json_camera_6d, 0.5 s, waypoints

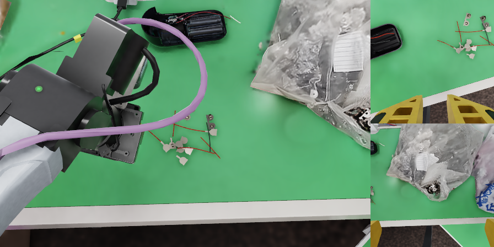R 279 -72 602, 1 -15 99, 100 -1 -1, 93. L -92 7 745, 8 7 99, 96 26 -9, 18. Camera 856, -1 -33 -94
{"right": {"position": [0.279, -0.072, 0.602], "rotation": [-0.007, -0.989, -0.146, 1.000, -0.006, -0.007], "gripper": 0.093}, "left": {"position": [-0.092, 0.007, 0.745], "rotation": [0.261, -0.964, 0.046, 0.962, 0.256, -0.094], "gripper": 0.018}}

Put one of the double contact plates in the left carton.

{"right": {"position": [0.279, -0.072, 0.602], "rotation": [-0.007, -0.989, -0.146, 1.000, -0.006, -0.007], "gripper": 0.093}, "left": {"position": [-0.007, 0.025, 0.817], "rotation": [0.301, -0.950, 0.084, 0.950, 0.291, -0.115], "gripper": 0.017}}
